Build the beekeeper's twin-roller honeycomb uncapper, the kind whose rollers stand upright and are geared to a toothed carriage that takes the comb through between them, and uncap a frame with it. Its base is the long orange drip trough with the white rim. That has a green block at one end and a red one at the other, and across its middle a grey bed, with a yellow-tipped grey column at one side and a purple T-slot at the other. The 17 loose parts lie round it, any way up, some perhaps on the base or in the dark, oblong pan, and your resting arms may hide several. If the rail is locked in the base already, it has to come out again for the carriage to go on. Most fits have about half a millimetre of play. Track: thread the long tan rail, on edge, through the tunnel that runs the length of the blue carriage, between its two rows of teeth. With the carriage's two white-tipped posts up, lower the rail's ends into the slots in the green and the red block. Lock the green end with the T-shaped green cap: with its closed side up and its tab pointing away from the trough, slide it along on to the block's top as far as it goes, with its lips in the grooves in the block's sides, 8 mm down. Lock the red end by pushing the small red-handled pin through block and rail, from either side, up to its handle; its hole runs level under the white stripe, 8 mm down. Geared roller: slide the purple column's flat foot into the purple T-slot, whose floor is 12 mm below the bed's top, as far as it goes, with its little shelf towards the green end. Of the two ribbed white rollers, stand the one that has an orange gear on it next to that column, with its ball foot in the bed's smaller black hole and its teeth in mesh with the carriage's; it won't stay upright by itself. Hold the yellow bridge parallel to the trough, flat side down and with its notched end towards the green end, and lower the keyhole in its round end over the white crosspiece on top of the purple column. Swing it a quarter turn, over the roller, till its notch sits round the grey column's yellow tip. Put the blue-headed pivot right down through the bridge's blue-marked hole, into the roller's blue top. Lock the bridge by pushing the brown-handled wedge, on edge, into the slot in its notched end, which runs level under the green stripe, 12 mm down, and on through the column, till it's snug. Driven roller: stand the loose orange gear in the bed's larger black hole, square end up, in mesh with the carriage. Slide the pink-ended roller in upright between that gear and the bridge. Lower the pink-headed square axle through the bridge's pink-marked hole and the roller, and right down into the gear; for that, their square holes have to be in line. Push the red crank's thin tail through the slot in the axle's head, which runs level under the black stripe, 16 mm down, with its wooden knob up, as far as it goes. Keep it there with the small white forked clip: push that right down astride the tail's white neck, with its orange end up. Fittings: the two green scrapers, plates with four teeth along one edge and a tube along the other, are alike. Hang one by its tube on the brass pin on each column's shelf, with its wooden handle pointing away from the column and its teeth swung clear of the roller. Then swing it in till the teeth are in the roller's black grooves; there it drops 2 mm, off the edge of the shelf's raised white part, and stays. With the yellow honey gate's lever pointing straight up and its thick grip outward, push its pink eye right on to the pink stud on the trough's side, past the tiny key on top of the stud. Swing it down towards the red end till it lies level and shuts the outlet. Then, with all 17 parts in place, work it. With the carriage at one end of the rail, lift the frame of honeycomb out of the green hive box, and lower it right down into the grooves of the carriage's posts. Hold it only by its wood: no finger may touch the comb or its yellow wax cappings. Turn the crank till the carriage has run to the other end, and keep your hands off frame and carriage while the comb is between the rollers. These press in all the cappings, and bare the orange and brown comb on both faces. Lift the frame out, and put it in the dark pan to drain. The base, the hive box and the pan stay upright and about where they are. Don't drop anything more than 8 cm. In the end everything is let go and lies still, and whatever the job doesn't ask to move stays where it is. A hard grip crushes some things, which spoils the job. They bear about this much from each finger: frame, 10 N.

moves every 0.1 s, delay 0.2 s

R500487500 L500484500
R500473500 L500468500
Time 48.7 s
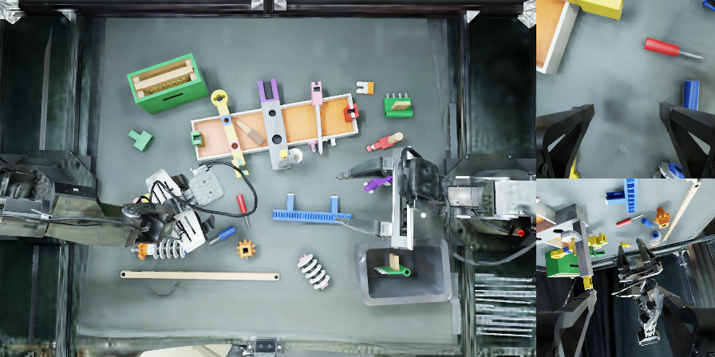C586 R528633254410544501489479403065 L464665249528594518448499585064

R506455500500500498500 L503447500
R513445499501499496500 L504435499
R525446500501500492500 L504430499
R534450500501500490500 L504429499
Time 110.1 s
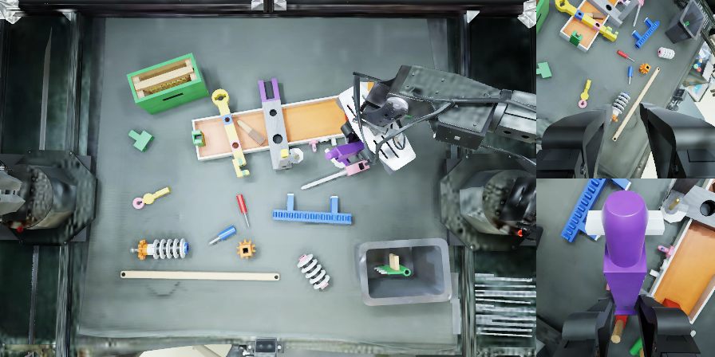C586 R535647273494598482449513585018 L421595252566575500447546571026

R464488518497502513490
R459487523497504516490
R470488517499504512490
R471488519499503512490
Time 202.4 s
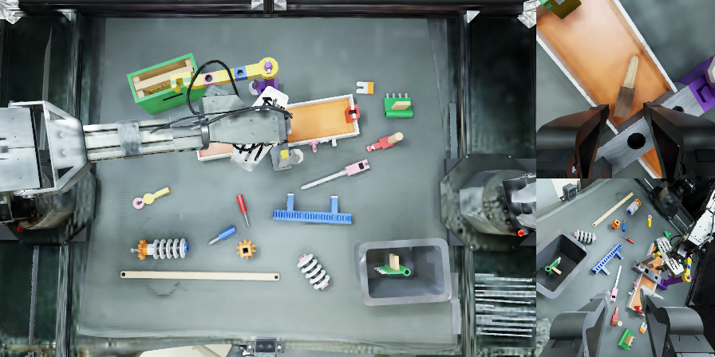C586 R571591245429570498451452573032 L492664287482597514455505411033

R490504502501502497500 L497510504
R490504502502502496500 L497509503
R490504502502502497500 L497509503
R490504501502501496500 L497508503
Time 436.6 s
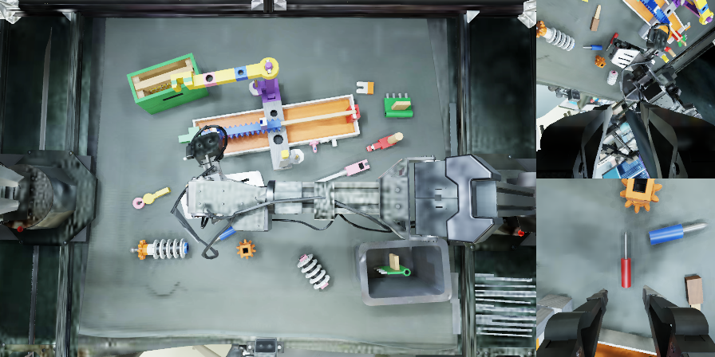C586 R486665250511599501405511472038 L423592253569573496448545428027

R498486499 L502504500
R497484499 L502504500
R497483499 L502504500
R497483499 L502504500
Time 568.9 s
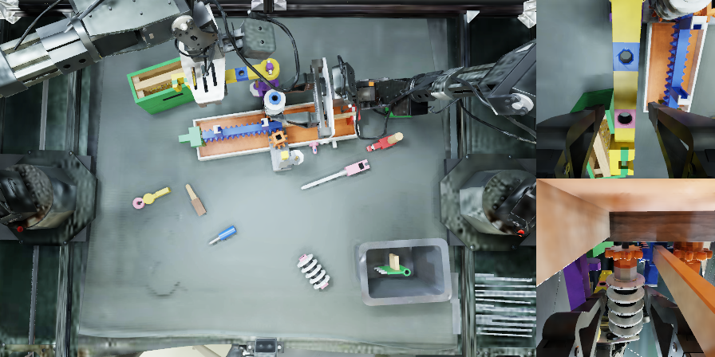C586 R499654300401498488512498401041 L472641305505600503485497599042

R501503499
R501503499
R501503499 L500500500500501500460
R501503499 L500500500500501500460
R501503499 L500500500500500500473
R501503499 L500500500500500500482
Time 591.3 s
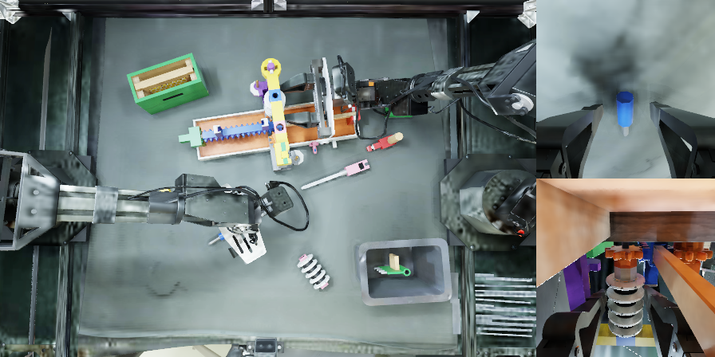C586 R499654300401498488512498401041 L477672233480596480451508587046

R501503499
R501502499
R501502499
R501503499
R501502499 L500500500
R501502499
R501502499
R501503499
R501503499
R501502499
R501502499
R501503499
R501502499
R501502499 L501500500500500499460
R501503499 L501500499500500500460
R501503499 L500500500500500500469
R501502499 L500499500500500499485
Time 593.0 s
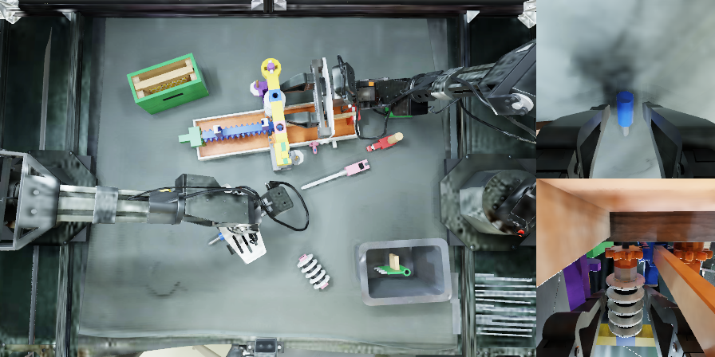C586 R499654300401498488512498401041 L477672233480596480451508587016

R501502499 L501500500500500499485
R501502499 L500500500500500500485
R501503499
R501503499
R501502499
R501502499
R501503499
R501502499
R501503499
R501503499
R501502499
R501502499 L500483500
R501503499 L500467500
R501503499 L503447506504499499490
R501502499 L506435512507498498490
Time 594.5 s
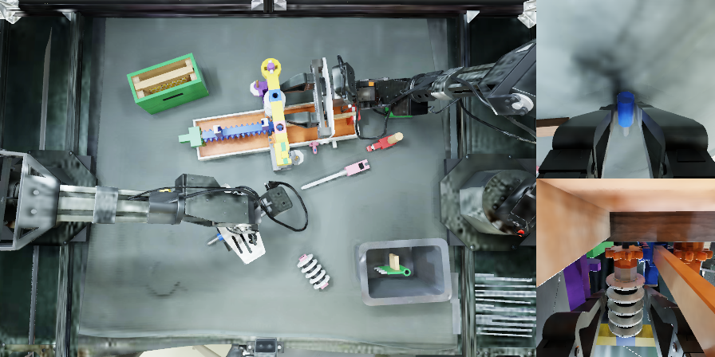C586 R499654300401498488512498401041 L476669233478595480452507587016

R501502499 L509440523513497497490
R501502499 L511450532518495497490
R501502499 L513460537521493497490
R501503499 L514465538521492496490
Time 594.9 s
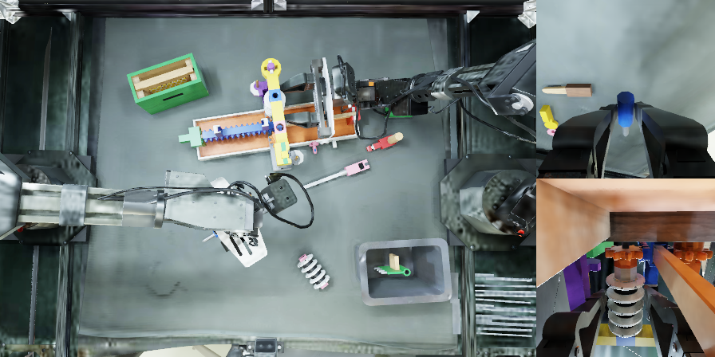C586 R499654300401498488512498401041 L477652239478597493449495586016

R501503499 L514469537521492495490
R501502499 L514471537521491495490
R501502499 L514473536521490494490
R501503499 L514475535521490494490
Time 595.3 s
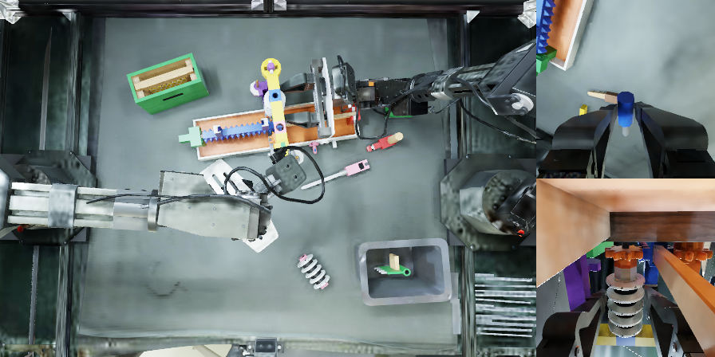C586 R499654300401498488512498401041 L482642252480597515440476577016

R501503499 L514477535520490494490
R501502499 L513478534520489494490
R501503499 L512477533520489493490
R501503499 L512476533520488492490
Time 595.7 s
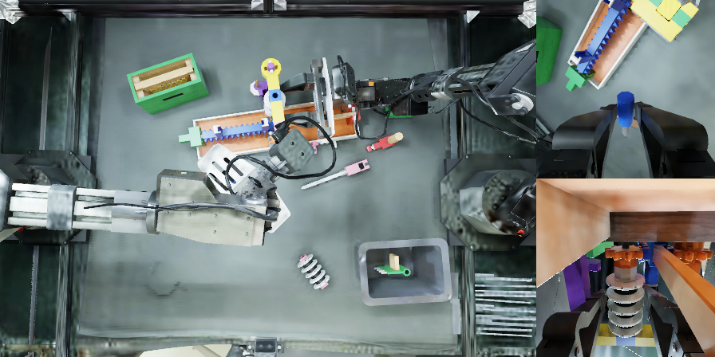C586 R499654300401498488512498401041 L486635263483592536430463561016

R501503499 L512476531519489492490
R501503499 L511476530519489492490
R501503499 L511475530519488491490
R501502499 L511474529519488490490
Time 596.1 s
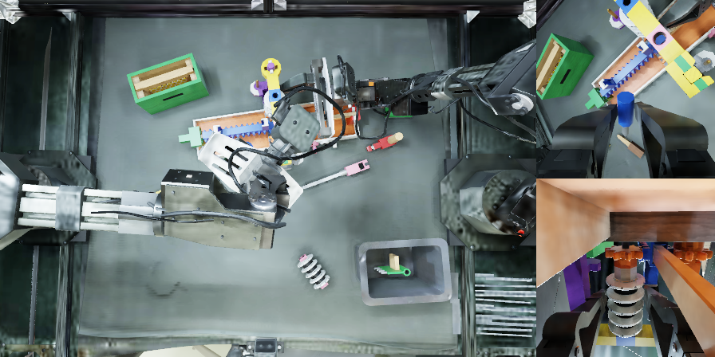C586 R499654300401498488512498401041 L489629273484583553420457543016

R501502499 L510474527519489489490
R501503499 L509474527519489489490
R501502499 L509475525519489489490
R501502499 L509475524519489489490
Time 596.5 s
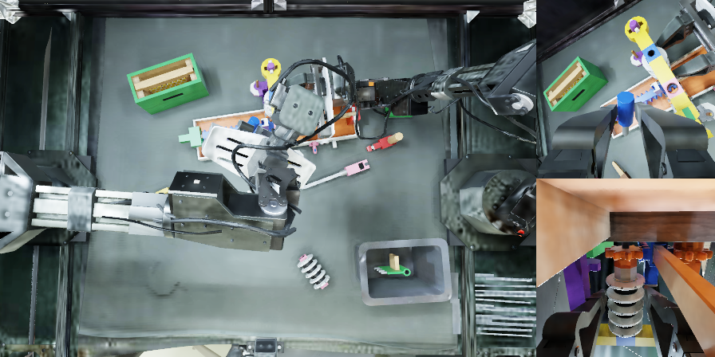C586 R499654300401498488512498401041 L492621281485572568411460523016

R501503499 L508476522519490488490
R501502499 L508476521519490488490
R501502499 L508477519519491487490
R501503499 L508477518519491487490
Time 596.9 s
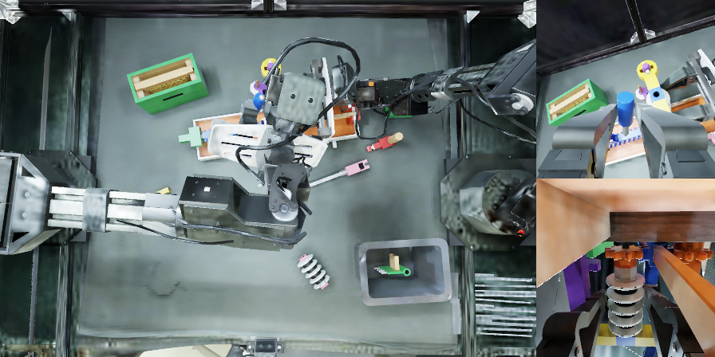C586 R499654300401498488512498401041 L495615289484558580405468504016

R501503499 L509480516520492487490
R501503499 L509483515520492487490
R501502499 L510493513519494487490
R501502499 L511501512519495486490
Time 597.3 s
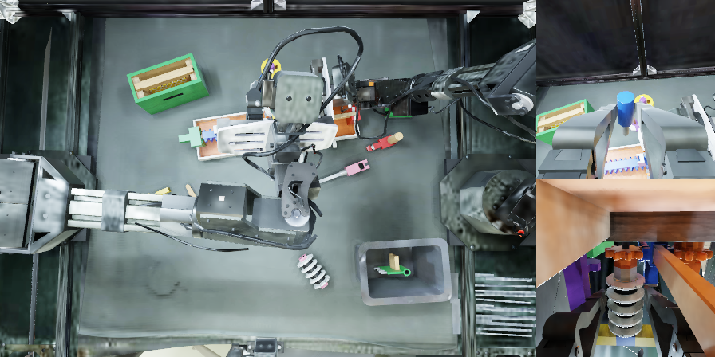C586 R499654300401498488512498401041 L498611294482542589402483489016

R501503499 L509510509514497491490
R501503499 L505515505508499496490
R501503499 L502515503504499498490
R501503499 L502512503503500499490
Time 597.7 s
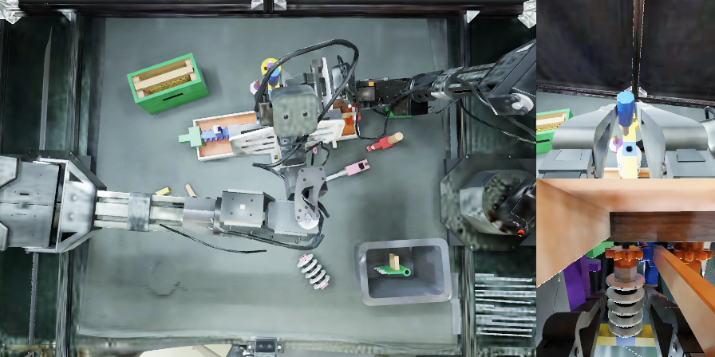C586 R499654300401498488512498401041 L501614297482530594402497482016

R501502499 L501506503
R501502499 L500504503
R501502499 L500504503
R501502499 L500503503
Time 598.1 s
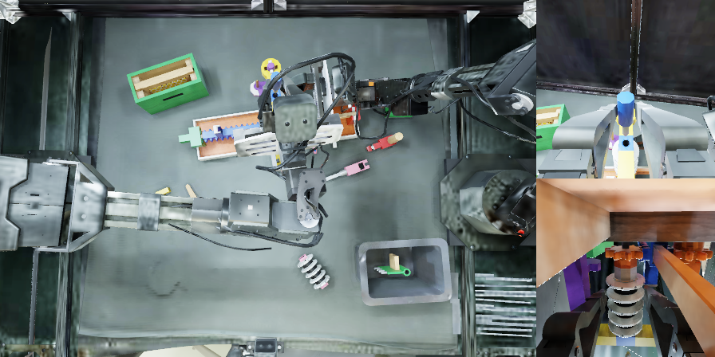C586 R499654300401498488512498401041 L502618297483529594402498483016

R501503499 L500504502
R501503499 L500502502
R501502499 L499502502
R501502499 L499503502
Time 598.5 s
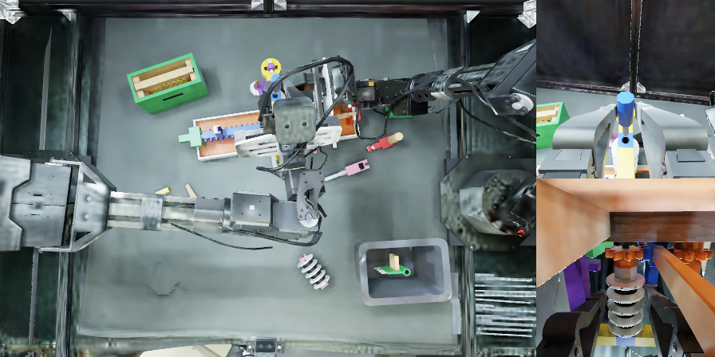C586 R499654300401498488512498401041 L502621297483528594402498483016

R501503499 L500502502
R501503499 L500500502
R501502499 L500499502
R501502499 L499498502
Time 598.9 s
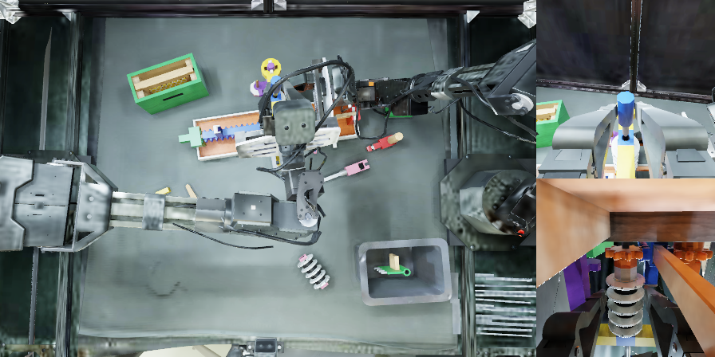C586 R499654300401498488512498401041 L502622297483528594402498483016

R501502499 L499497502
R501503499 L499497502
R501503499 L499497502
R501502499 L500497502
R501502499 L500497502
R501502499 L500497502
R501503499 L499496502
R501502499 L499496502
R501503499 L500497502
R501502499 L500496502
R501502499 L499496502
R501503499 L499496502
R501503499 L500496502
R501502499 L500496502
R501503499 L499496502
R501503499 L499496502
R501502499 L500496502
R501502499 L500497502
R501502499 L499496502
R501503499 L499496502
R501503499 L500497502
R501502499 L500496502
R501502499 L499496502
R501502499 L500496502
R501502499 L500496502
R501503499 L500496501
R501503499 L499496502
R501502499 L500497501
R501503499 L500499500
R501502499
R501502499
R501502499
R501502499
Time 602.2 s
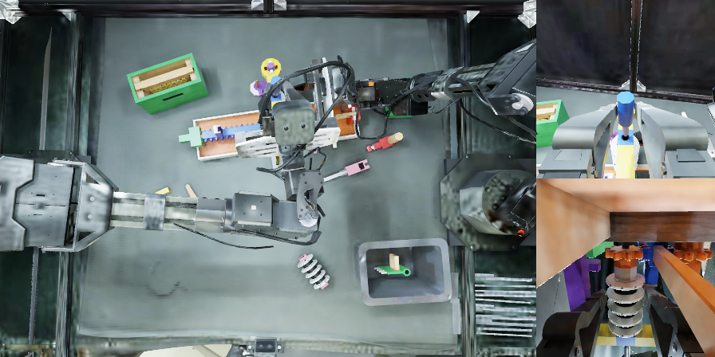C586 R499654300401498488512498401041 L502622297483528594402498482016

R501503499
R501503499
R501502499
R501503499
R501502499
R501502499 L499503501
R501502499 L500505501
R501502499 L500504501
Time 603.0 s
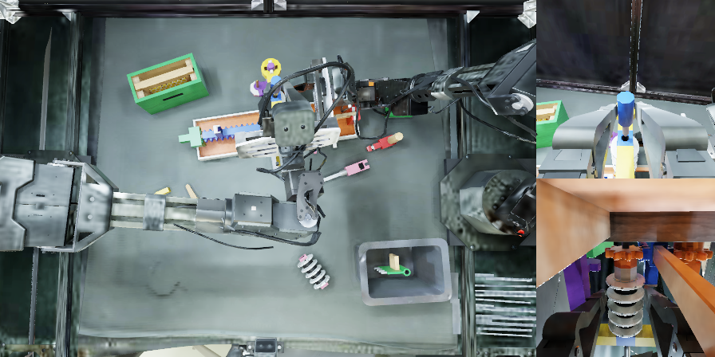C586 R499654300401498488512498401041 L502622297483527595402499482016

R501502499 L500504501
R501502499 L500503501
R501502499 L500503501
R501503499 L500502501
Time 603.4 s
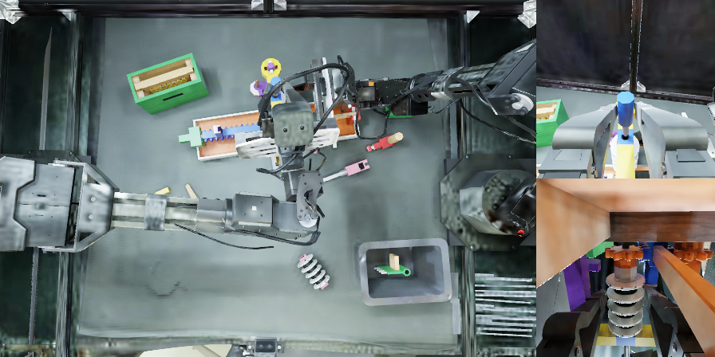C586 R499654300401498488512498401041 L502623297483527595402499483016

R501502499
R501503499
R501503499
R501502499
R501502499
R501502499
R501502499 L500502501
R501502499 L500504501
R501503499 L500505501
R501503499 L500505501
R501502499 L499504501
R501502499 L499502501
R501503499
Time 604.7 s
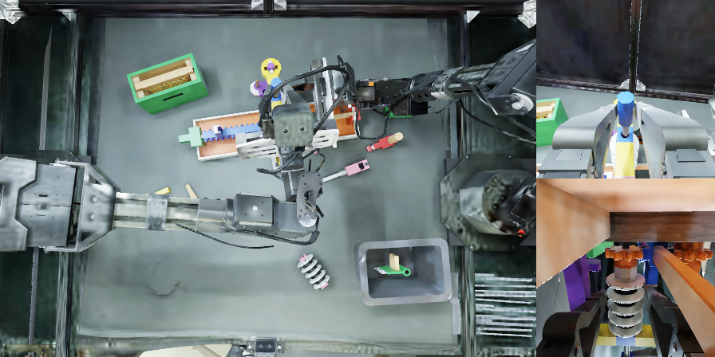C586 R499654300401498488512498401041 L502625297483527595401498483016

R501503499
R501502499
R501502499
R501503499
R501503499
R501502499
R501502499 L500503500500500500507
R501502499 L500505500
R501503499 L500507500
R501502499 L500507500
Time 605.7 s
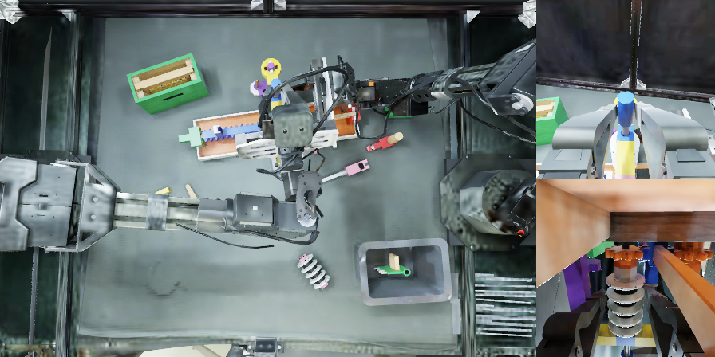C586 R499654300401498488512498401041 L502625297483527595402499483016

R501502499 L501508500
R501503499 L501508500
R501502499 L501508500
R501502499 L500508500
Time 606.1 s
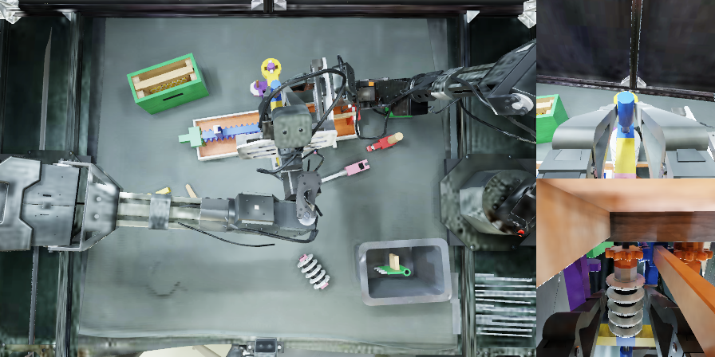C586 R499654300401498488512498401041 L502628297483527595402499482016

R501502499 L500507500
R501502499 L500506500
R501502499 L500506500
R501502499 L501506500
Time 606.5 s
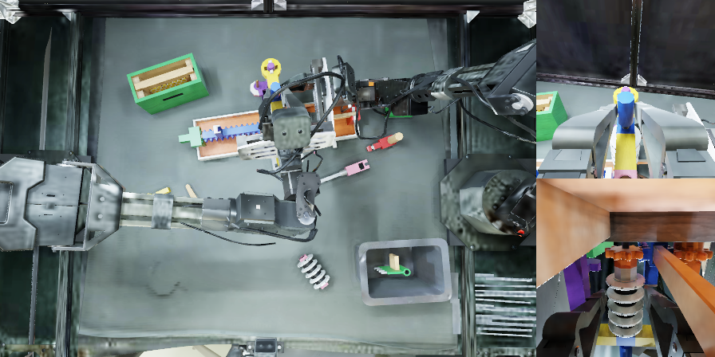C586 R499654300401498488512498401041 L502630297483527595402499482016

R501503499 L500506500
R501503499 L500504500
R501502499 L501502499
R501502499
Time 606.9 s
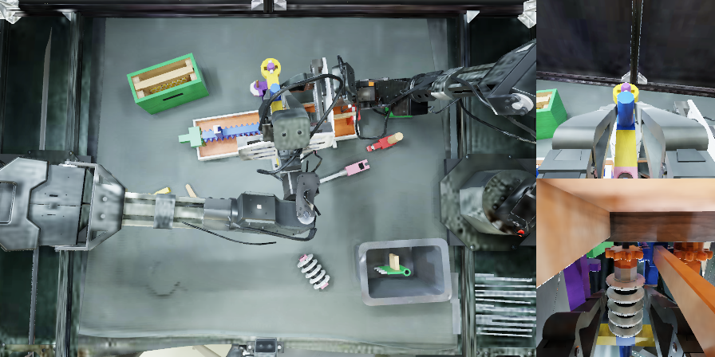C586 R499654300401498488512499401041 L502631297483527595402499482016

R501502499
R501502499
R501502499
R501502499
R501502499
R500501499 L500501500
R500500500 L500501500
R500501500500500500515 L500501500500500500515
R500501500500500500515 L500501500500500500515
R500500499500500500512 L500499500500500500509
R500496499 L499497500
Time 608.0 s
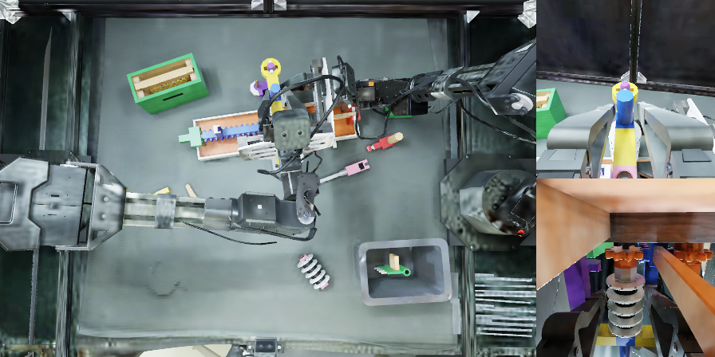C586 R499656300401500489511498401052 L502632297483527595402498483029

R500496499 L499497500
R500496500 L499497500
R500496500 L499497500
R514495502 L501493486
R528496503 L503489472
R526495504 L505489472
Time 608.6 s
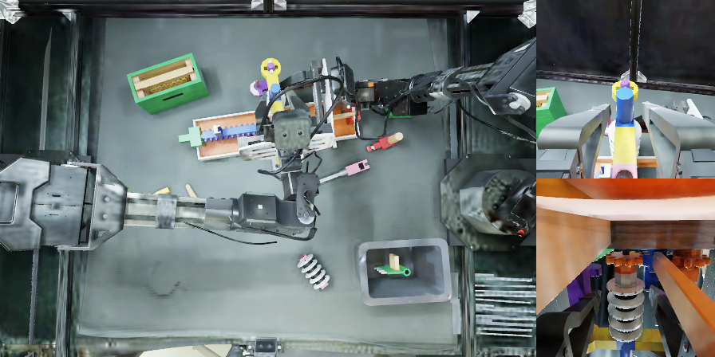C586 R500656300401500488512499401054 L502632297482527595402498482030

R527491505502501501500 L506486467499502501500
R530487503504501500500 L504481467497502502500
R534487503504501499500 L503478464496502502500
R524488504503501500500 L502484473497502501500
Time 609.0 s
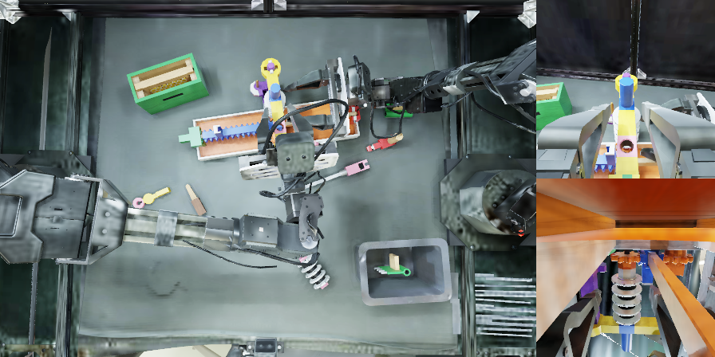C586 R510657301401502489511500401054 L503628287483528594402496483030

R512487506507503496500 L499485475494504506500
R504485507511505492500 L496483474491506511500
R500482510514507490500 L495481474489508513500
R497480512515508489500 L494479473488509512500
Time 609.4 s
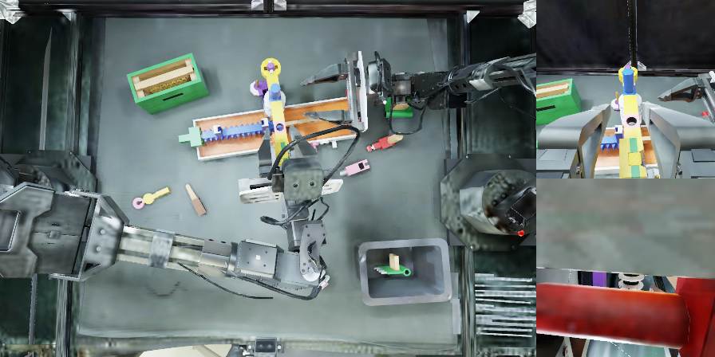C586 R516655305401510494507507400054 L503626277483532593402485488030

R494475511514509489500 L494481476489510512500
R492472511513511490500 L493483480489510513500
R493465510512513491500 L493486481490511513500
R495459510511514492500 L492487482490511513500
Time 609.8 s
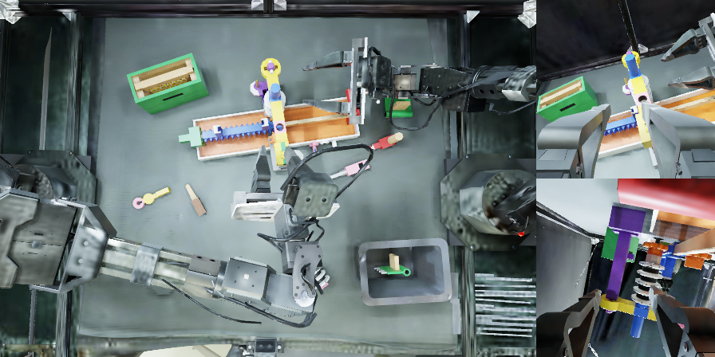C586 R516648311404525509497524403054 L501623269486542590407464502030

R498453506509514493500 L493489484491510512500
R500450504507514495500 L494491485492510511500
R500454502505512498500 L494491489494508509500
R503455497501512499500 L495491489494508508505
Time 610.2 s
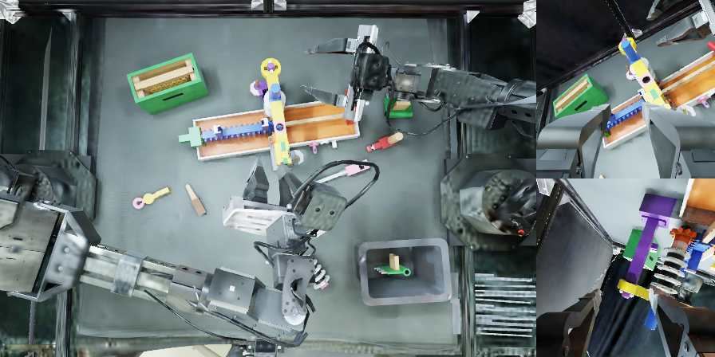C586 R516635313411535528485537408054 L498622264489549586416449518030

R506455492499512500500 L495492489494508508505
R506452488499511501500 L494493490494509508500
R509455483497509501500 L494494490494509509500
R512458479494508501500 L494493490494509509500
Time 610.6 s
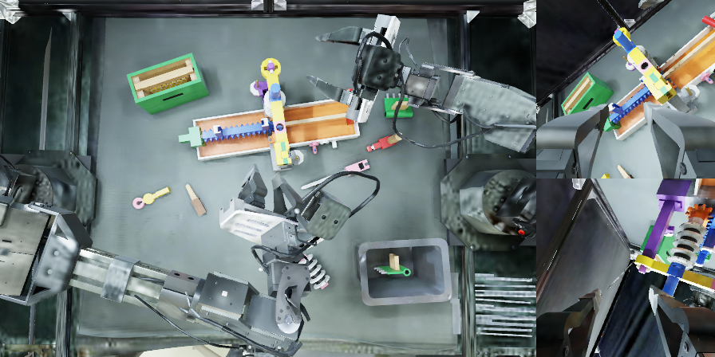C586 R520623311418538542473538412054 L497622261490553584425440529034

R514460477493508501500 L494494489494509508500
R516463474492506502500 L494494489494509508500
R517466471491505502500 L494494489494510508500
R517469470491504501500 L495495491495509508500
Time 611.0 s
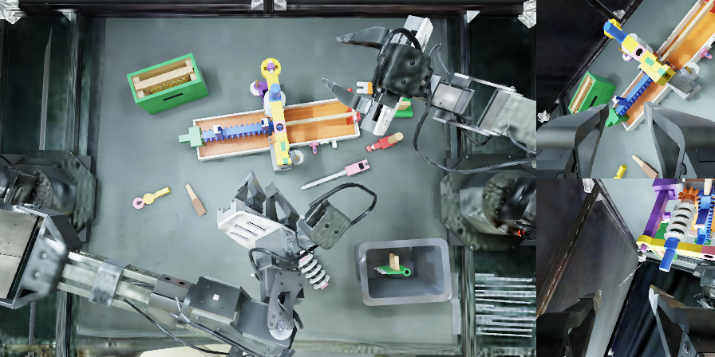C586 R526612303423544547465532412054 L495623258491558581438433541034

R518473468490502501500 L495496491495509508500
R519476468490500501500 L494496490495510508500
R520478468490500501500 L494496490494510508500
R520480467490499500500 L494496490494510508506
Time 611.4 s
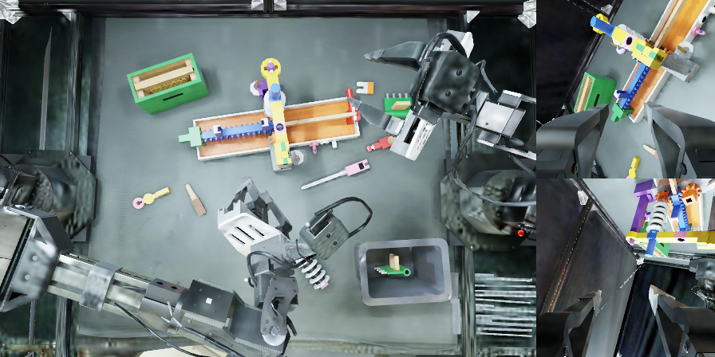C586 R534605292426551544462523410054 L493624255492561579452428551034

R521481466489498500500 L494496491494510508506
R521482466489497500500 L494496491495510508500
R522485467490496499500 L494497491495510508500
R523486467490495499500 L494498490495510508500
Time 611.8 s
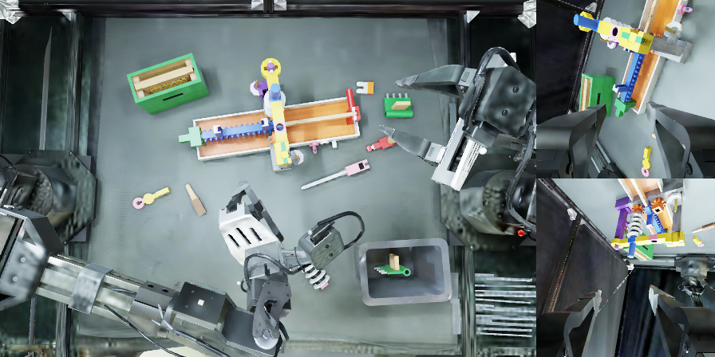C586 R543601281427558536464512408054 L491625253493565575468427560039

R523487467490495498500 L494498491495510507500
R524489468491494498500 L494498491494510507500
R525490468491493498500 L494498491494510508500
R526490470491493498500 L494498491495510508500
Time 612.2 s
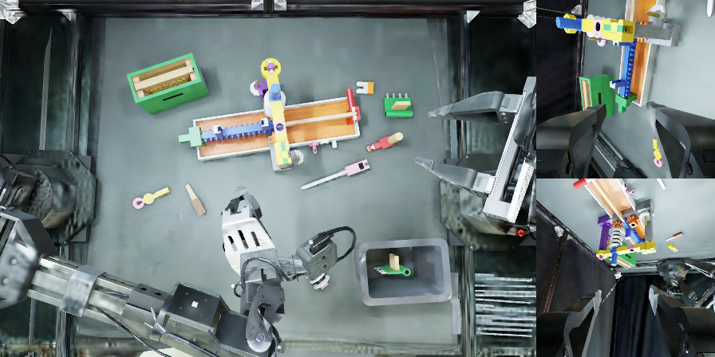C586 R553599270428565525470503405054 L489626250493569572485428567039

R527491471491493497500 L494499490495511508500
R528492471492492497500 L494500490494511507500
R528492472492492497500 L494500491494510507500
R526493475493492497500 L492502490494512509505
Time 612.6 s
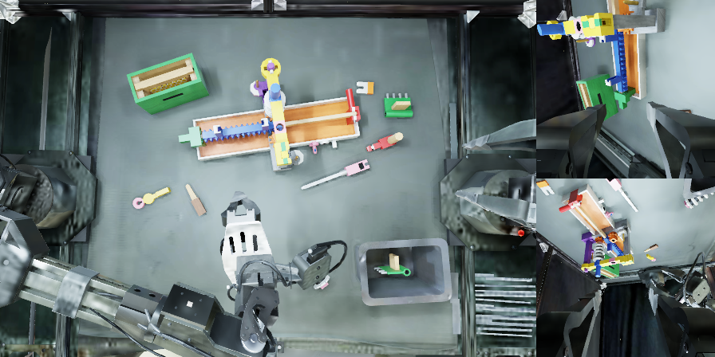C586 R564598260430570511478494403054 L486628247493572569503431572039

R525493477493492497500 L491503489493514511505
R515494486496495499500 L490505488492515512500
R505494493498498500500 L490506488492515512500
R498495497 L489507489492515511500
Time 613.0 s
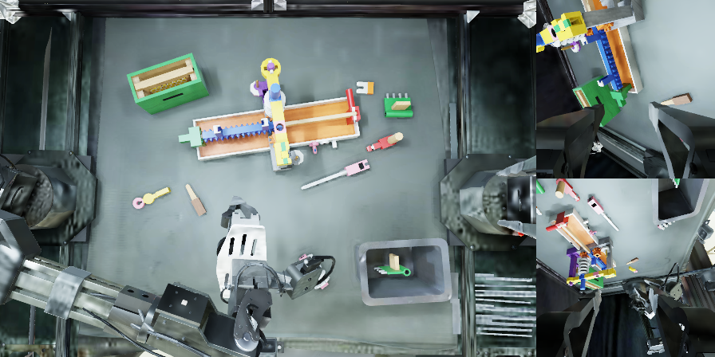C586 R574597252433574500485487402054 L483631245492576564524439575043

R496495498 L489508489492516511500
R496494500 L489509489492516512500
R496495500 L488510489492516512500
R496495500 L487512489492515512500
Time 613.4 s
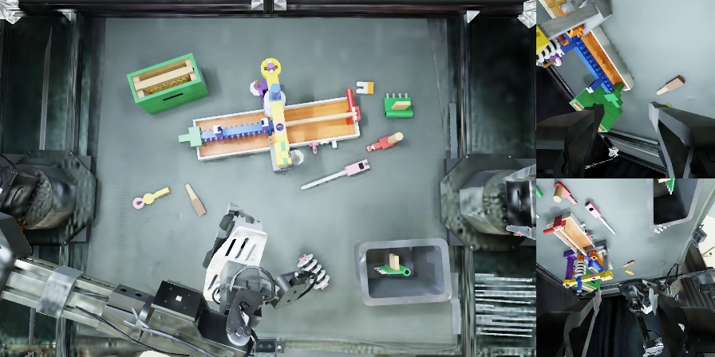C586 R574597252433574499487487402054 L479636242490580559548452573043

R496495500 L487513490492515512500
R496496500 L486515490491515512500
R496496500 L485516491491515512500
R496496500 L484519493491515512500
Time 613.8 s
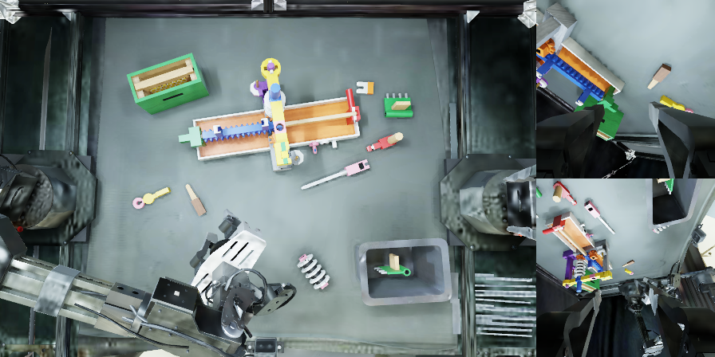C586 R574597252433574499487487402054 L475642240487583554568468566043

R496496500 L483522493491515513500
R496496500 L482524496492513512500
R496496499 L483524499494510510500
R496496499 L486521501495507508500
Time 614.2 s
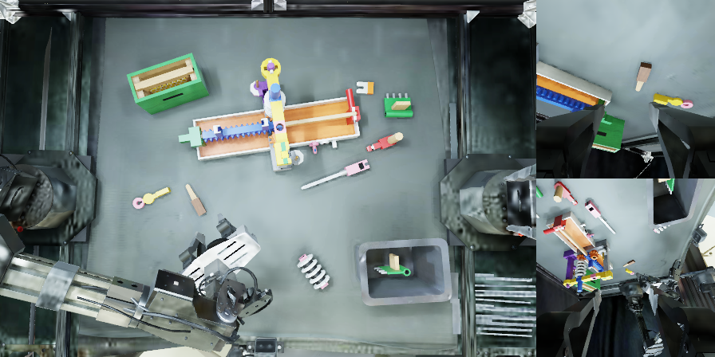C586 R574597252433574500486487402054 L469650239481585549583487554043

R496495499 L490515501496504505500
R496496500 L493514502498502503500
R496495499 L494513504499501502500
R496496500 L495511505499501502500
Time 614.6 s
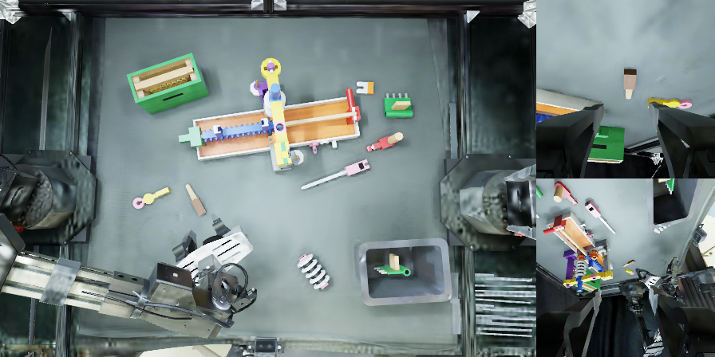C586 R574597252433574499487487402054 L465656239479586547587495549043

R496496500 L496510505
R496495501 L497509505
R496496500 L498507504499500502500
R496495500 L498507504
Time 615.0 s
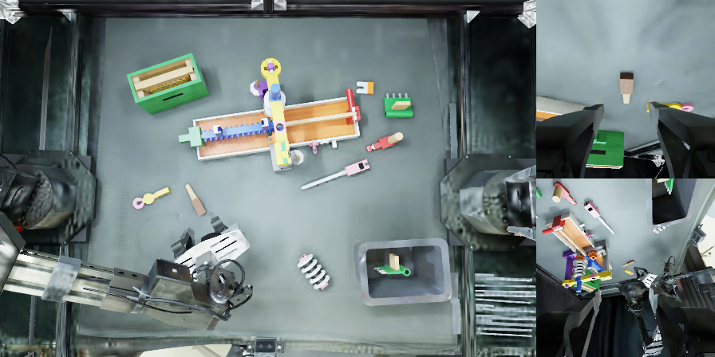C586 R574597251433574499487487402054 L463659240479586546588496548043

R496496500 L497508504
R496495499 L497509505
R496496500 L498508504
R496495499 L499505503
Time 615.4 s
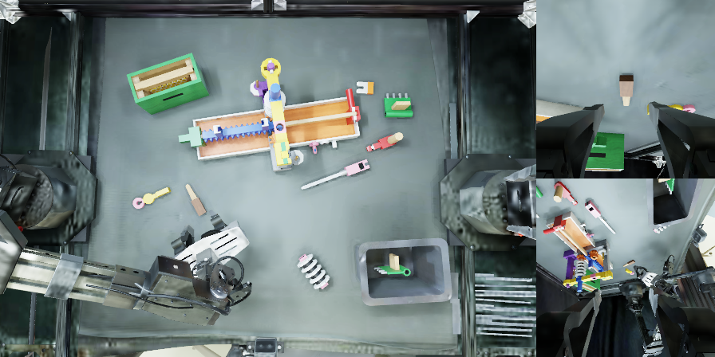C586 R574597252433574499486487402054 L463661241478586546588497547043

R496495500 L499503502
R496495500 L499502502
R496495500 L499502502
R496495500 L499502502
R496495500 L499502502
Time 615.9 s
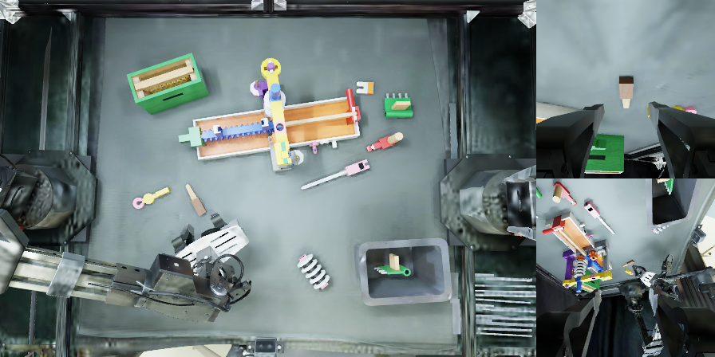C586 R574597251433574499487487402054 L463662241478586546588497547043

R496495500 L499502502
R496495501 L499502502
R496495500 L499502501
R496495500 L499502501
R496495500
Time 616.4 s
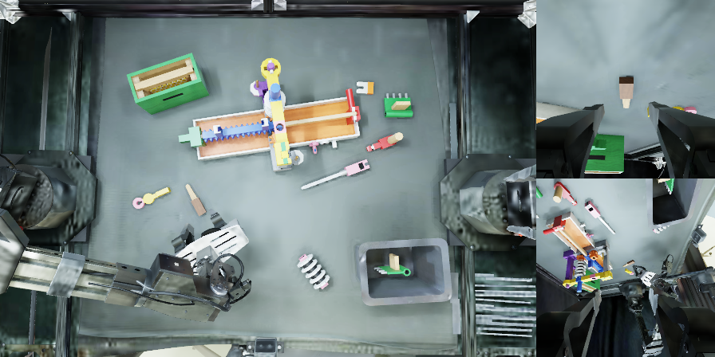C586 R574597251433574499487487402054 L463662241478586546588497547043

R496495500
R496495500
R496495500
R496495500
R496495499
